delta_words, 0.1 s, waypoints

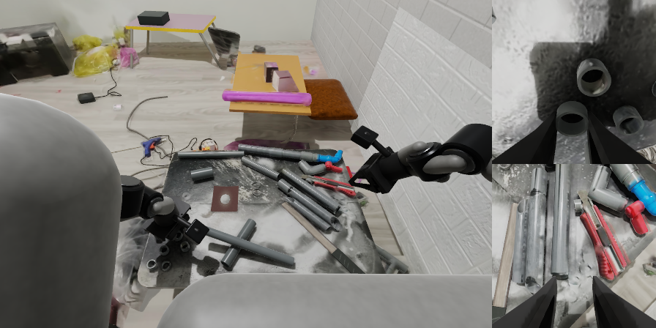R 271 479 390, -40 84 38, 70 1 72, 30. L -196 594 303, 1 100 0, -49 0 -87, 25. Base. Camera 611, -1 73 68, 100 2 0

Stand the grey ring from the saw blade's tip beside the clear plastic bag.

R left 1 near 1 tipnear 1 tipleft 1 L up 1 tipaway 0 open 13 B500500500
